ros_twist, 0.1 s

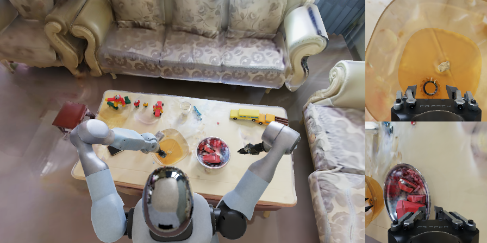R 418 -405 121, 17 58 -79, -22 -76 -61, 17. L 468 76 20, 18 -18 -97, -70 -71 0, 60. Camera -102 -27 1331, 53 -3 -85, -3 -100 1

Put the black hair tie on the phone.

right_twist: {linear: {x: 0.000, y: 0.000, z: 0.000}, angular: {x: 0.00, y: 0.00, z: 0.00}}
right_gripper: {position: 0.018}
left_twist: {linear: {x: 0.000, y: 0.000, z: -0.031}, angular: {x: 0.00, y: 0.00, z: 0.00}}
left_gripper: {position: 0.060}
